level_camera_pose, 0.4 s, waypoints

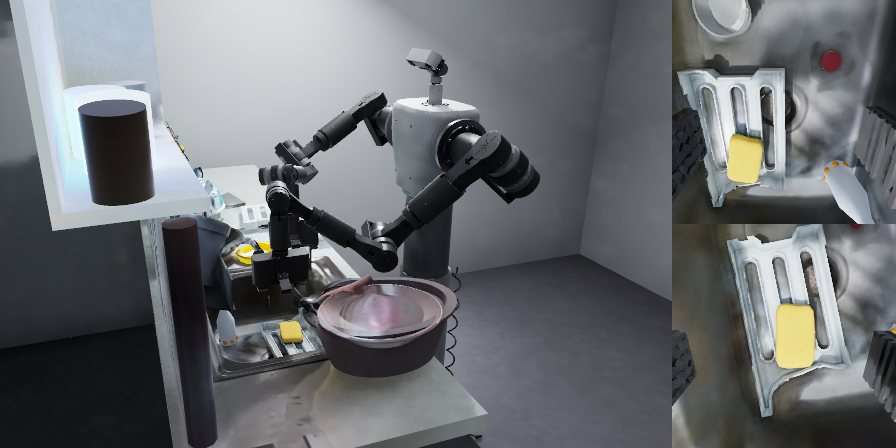R -120 724 1607, 7 91 -41, -98 -1 -17, 79. L -144 732 1399, -1 100 0, -93 -1 -37, 70. Camera 948, 0 34 94, 100 0 0
R470681652507591459402499483079 L464683600499600500407499463070

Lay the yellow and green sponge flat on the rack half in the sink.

done
